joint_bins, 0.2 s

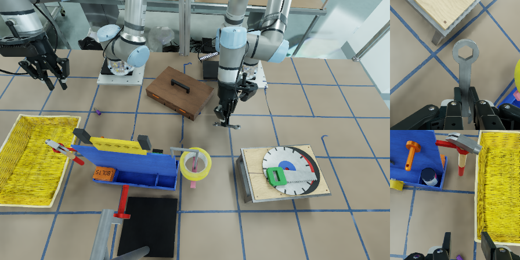R joints 55 -116 120 -111 -77 -38, 420 -427 314, 34 3 -94, 9 -100 0, 39. L joints -103 -89 -122 -34 99 -60, 492 166 214, 44 6 -90, 69 -66 29, 12. Camera 860 13 813, -48 5 -87, 1 100 5

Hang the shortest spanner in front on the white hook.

128 128 128 128 128 128 113 129 128 128 127 127 128 0
